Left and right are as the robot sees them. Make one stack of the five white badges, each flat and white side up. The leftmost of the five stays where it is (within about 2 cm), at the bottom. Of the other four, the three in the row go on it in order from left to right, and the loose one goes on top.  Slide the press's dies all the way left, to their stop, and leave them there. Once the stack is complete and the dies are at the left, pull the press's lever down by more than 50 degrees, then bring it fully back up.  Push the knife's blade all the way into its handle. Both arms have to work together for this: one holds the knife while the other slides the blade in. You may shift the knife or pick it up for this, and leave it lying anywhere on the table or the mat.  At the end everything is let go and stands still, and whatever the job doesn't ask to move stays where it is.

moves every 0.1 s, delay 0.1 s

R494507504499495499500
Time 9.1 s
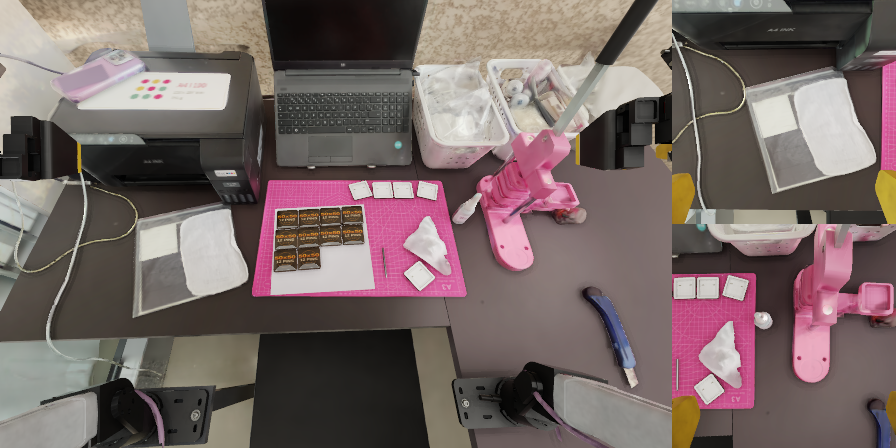C562 R591560309502587550600497501094 L411562306497588547600501504095

R488513508499491499500
R480523513498484498500
R475527517497480497500
R473529520498477497493
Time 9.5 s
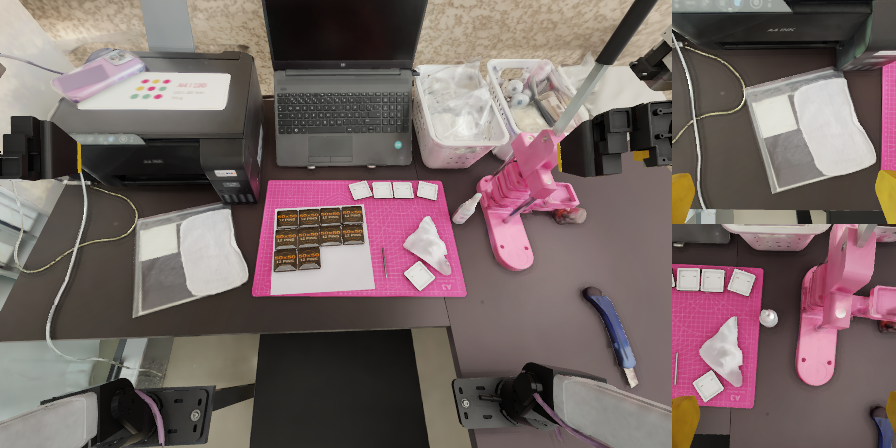C562 R587564311499588548599496510094 L411562306497588547600501504095

R471529523498476498493
R471530523498475498494
R470529523498474498500
R469529522499474499500
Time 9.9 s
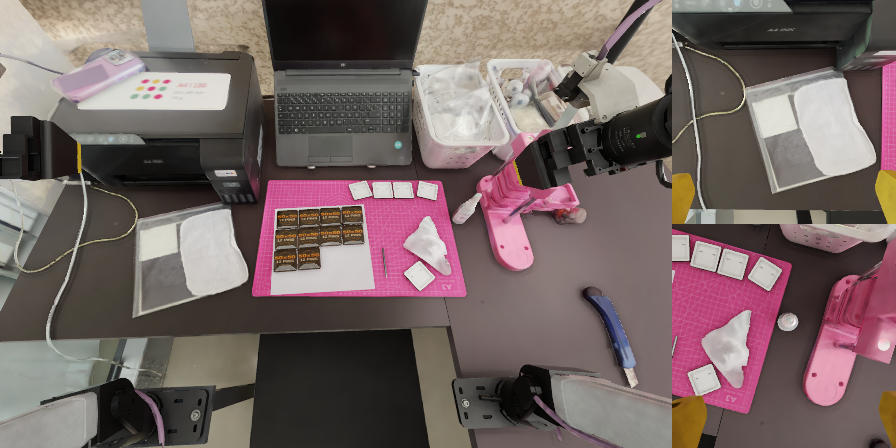C562 R579574317492590543594493532087 L411562306497588547600501504095

R469530521498474499500
R468530520498474499495
R468530520498474499495
R468531518498474499494
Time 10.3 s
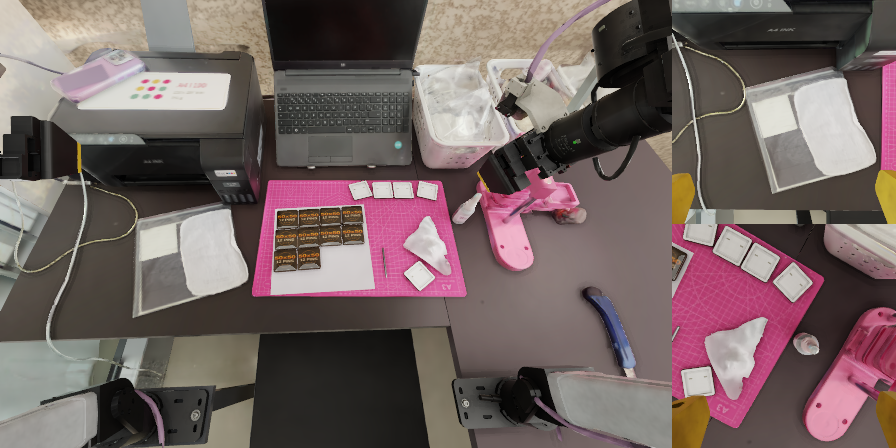C562 R571584323485592537584492554083 L411562306497588547600501504095

R468531517497474499500
R468532517497474499500
R468532517497474499500
R468529518497474500495
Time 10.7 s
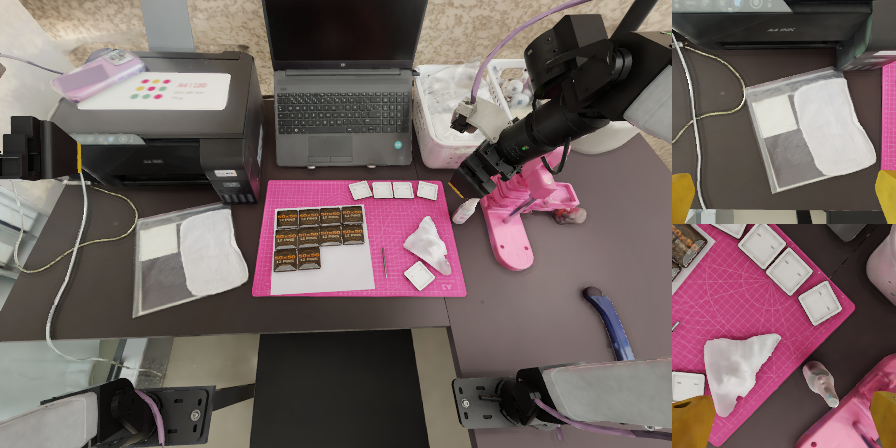C562 R563595329480594528568493573079 L411562306497588547600501504095

R468525519498473500495
R467523520499473500495
R467524518498473500500
R467526516497474500500
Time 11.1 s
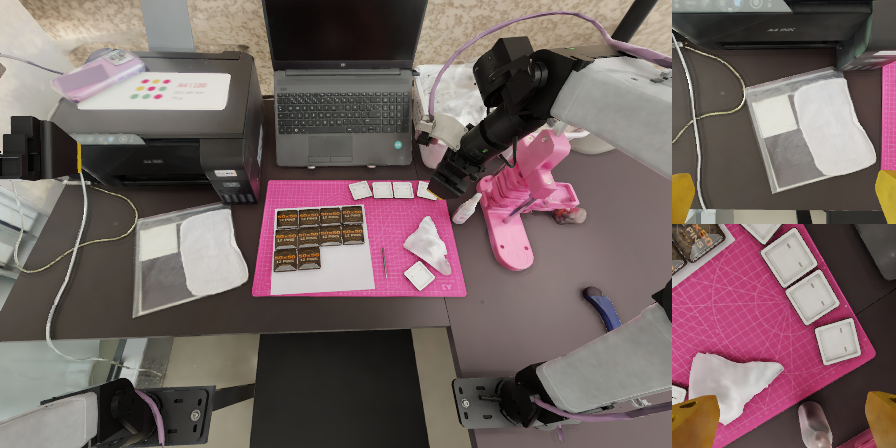C562 R554605335477595520548494588073 L411562306497588547600501504095

R468527516496474500500
R469528514495474500494
R469528512495474500494
R471529509494474499494
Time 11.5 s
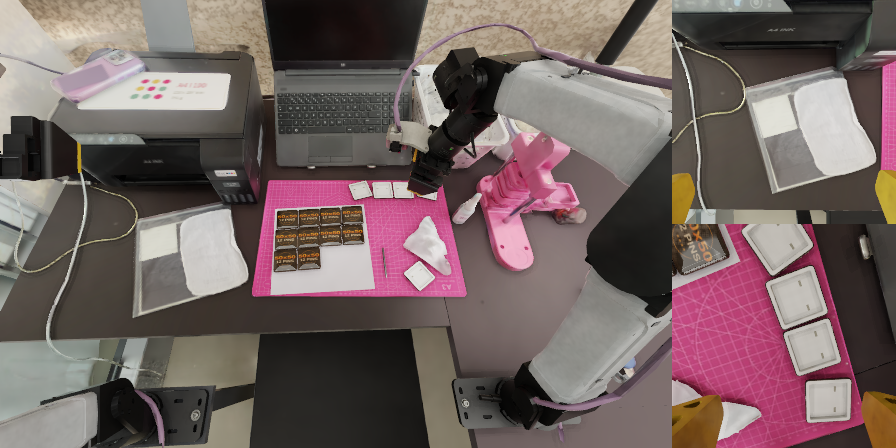C562 R545614344475596513526494596069 L411562306497588547600501504095

R474528505493475499500
R481522500493480500500
R487520497493486500500
R492517494493490501500
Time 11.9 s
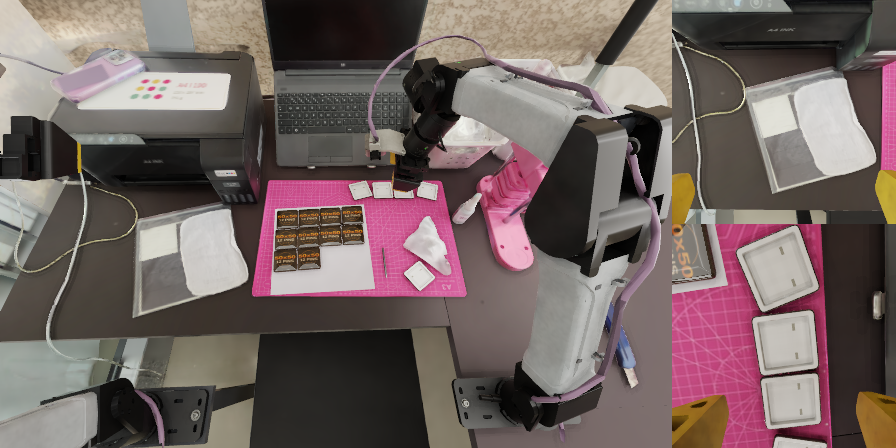C562 R538622350476597507505494600065 L411562306497588547600501504095

R492516496493493501500
R492516495493494501500
R492515494493495501500
R493512491494496501500
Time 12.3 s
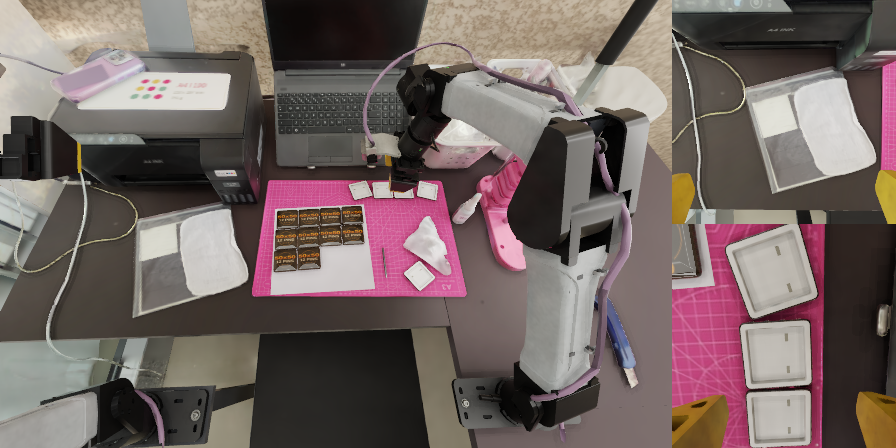C562 R537626352477597505499495600065 L411562306497588547600501504095

R494510491494497502500
R495510492494498502500
R495512494494498502500
R495514495494498502500
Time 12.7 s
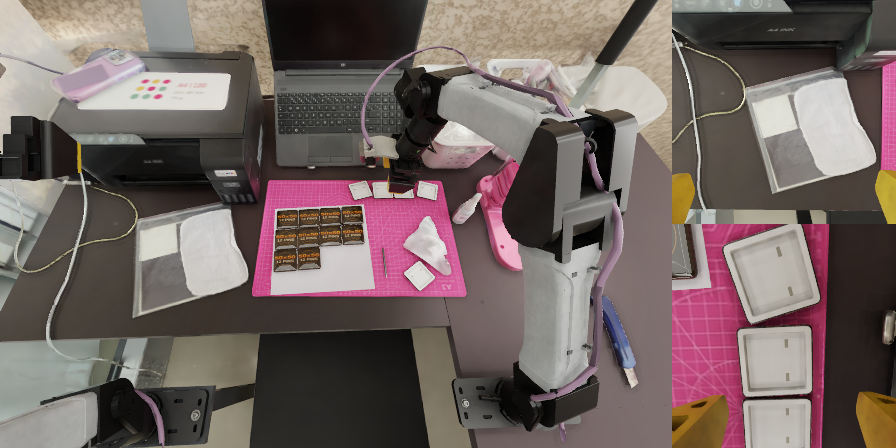C562 R537628352477597503498496600065 L411562306497588547600501504095

R495511495495498502500
R496507494495498502500
R496504494496498502500
R496503494496499502500
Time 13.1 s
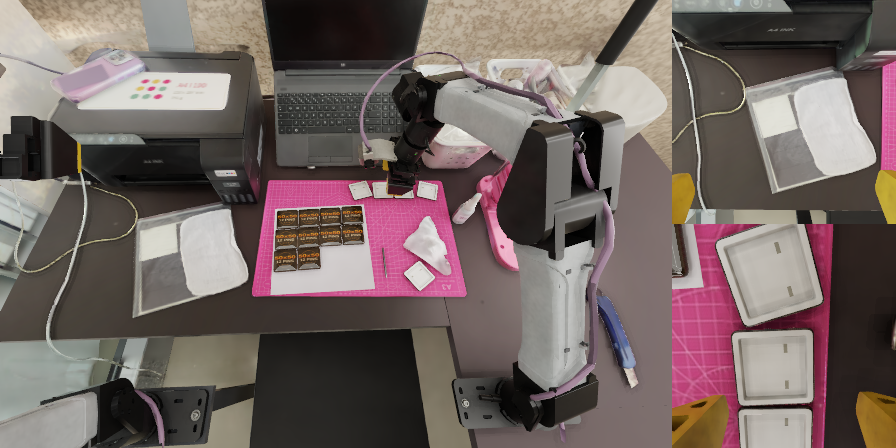C562 R537630353477597502497497600065 L411562306497588547600501504095

R496504493496499502500
R496504493495499502500
R497504493495499502500
R498504493496499501500
R499502493497499500500
R500500495
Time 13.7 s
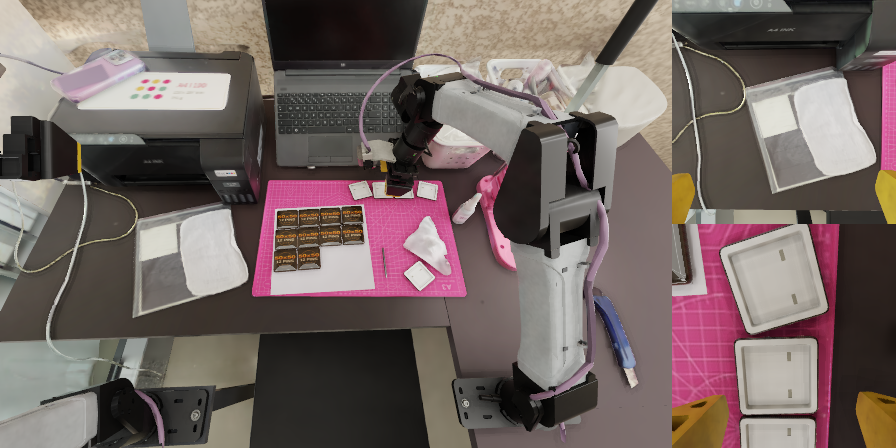C562 R536631352475597500497499600065 L411562306497588547600501504095

R500500496
R500500498
hold
hold
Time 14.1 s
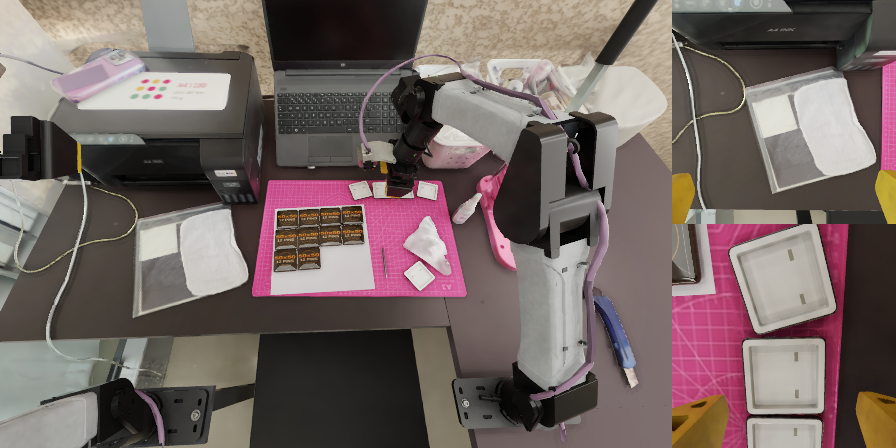C562 R536631351475597498496501600065 L411562306497588547600501504095

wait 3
R498505499
R496510498
R495513497
R496511499
R498509503
